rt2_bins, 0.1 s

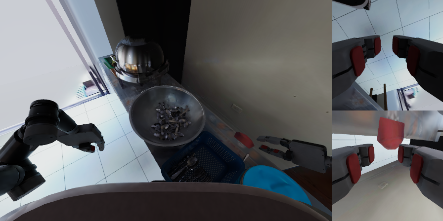R 395 -639 37, 62 44 -66, 53 38 76, 59. L 331 414 100, 7 10 -99, -21 97 9, 32. Base. Head 0 50. Camera 78 0 773, 63 0 -77, 0 -100 0

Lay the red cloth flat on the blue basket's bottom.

0 126 127 126 130 126 128 108 128 127 129 128 128 130 183 128 128 128 128 128
